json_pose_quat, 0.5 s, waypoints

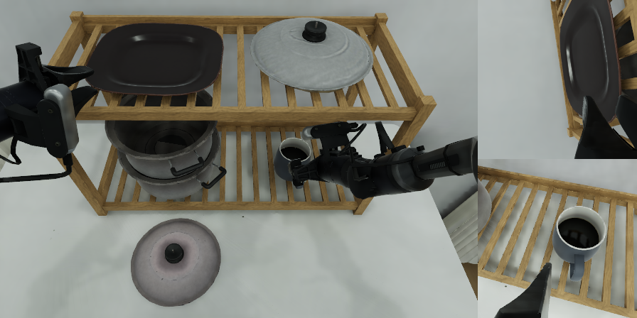R 428 -186 174, 66 17 -73, 25 -97 0, 100. L 398 217 427, 82 -50 -28, -24 14 -96, 27. Camera 7 -1 742, 61 -3 -79, -3 -100 1
{"right": {"position": [0.428, -0.186, 0.174], "rotation": [0.048, -0.922, -0.117, -0.366], "gripper": 0.100}, "left": {"position": [0.398, 0.217, 0.427], "rotation": [0.294, -0.393, 0.696, -0.524], "gripper": 0.027}}

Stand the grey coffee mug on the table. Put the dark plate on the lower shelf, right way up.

{"right": {"position": [0.477, -0.169, 0.140], "rotation": [0.048, -0.922, -0.118, -0.367]}, "left": {"position": [0.410, 0.201, 0.392], "rotation": [0.283, -0.403, 0.710, -0.504]}}
